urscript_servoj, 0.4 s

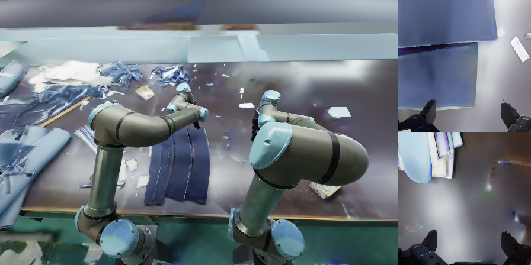R joints 73 -78 110 -126 -87 -90, 558 -314 126, 7 4 -100, -96 28 -6, 88. L joints 63 -50 79 -128 -103 56, 705 28 73, 4 -26 -97, 99 12 0, 88. Camera -93 1 915, 65 2 -76, 1 -100 -2
servoj([1.2761, -1.3601, 1.9134, -2.1977, -1.5128, -1.5665]) # right
rq_move(0) # right
servoj([1.1023, -0.8738, 1.3765, -2.2257, -1.7978, 0.9807]) # left
rq_move(0) # left

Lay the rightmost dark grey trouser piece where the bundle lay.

servoj([1.6089, -1.5656, 2.2126, -2.3436, -1.4652, -1.2327]) # right
